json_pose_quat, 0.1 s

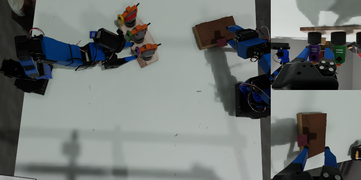R 174 -246 100, 53 22 -82, 76 31 57, 32. L 104 40 59, 30 -85 -43, 94 34 -3, 35. Camera -118 1 722, 16 2 -99, 12 -99 0
{"right": {"position": [0.174, -0.246, 0.100], "rotation": [0.167, 0.532, 0.792, 0.249], "gripper": 0.032}, "left": {"position": [0.104, 0.040, 0.059], "rotation": [0.431, 0.478, 0.696, -0.318], "gripper": 0.035}}

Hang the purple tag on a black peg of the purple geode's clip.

{"right": {"gripper": 0.033}, "left": {"position": [0.101, 0.039, 0.059], "rotation": [0.430, 0.480, 0.695, -0.319], "gripper": 0.036}}
